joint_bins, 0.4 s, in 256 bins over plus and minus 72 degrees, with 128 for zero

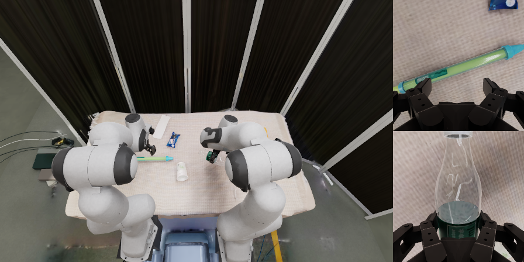R joints 15 3 -2 -148 19 142 66, 395 -129 90, -16 17 -97, -89 39 22, 56. L joints 20 -5 -17 -156 -3 151 -24, 397 278 107, 0 0 -100, -26 -97 0, 78. Camera -174 -37 1191, 57 2 -82, 6 -100 2

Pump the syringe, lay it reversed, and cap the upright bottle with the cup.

129 126 128 130 128 107 153 50 122 128 134 128 130 128 206 233
